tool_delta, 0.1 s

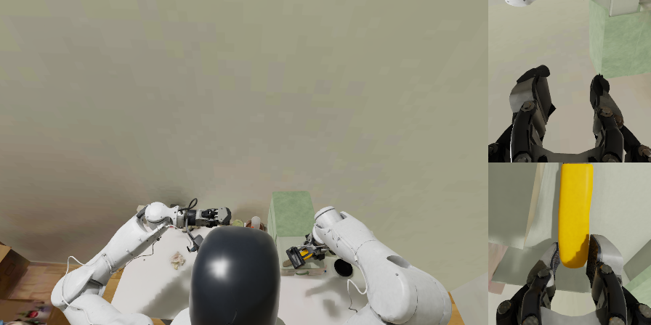R 265 945 421, -8 99 7, -40 -10 91, 32. L -50 806 483, 99 12 3, -12 99 10, 43. Camera 1198, 1 72 69, 100 -1 0

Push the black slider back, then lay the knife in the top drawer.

R501499501501500500513 L500500500500500500502
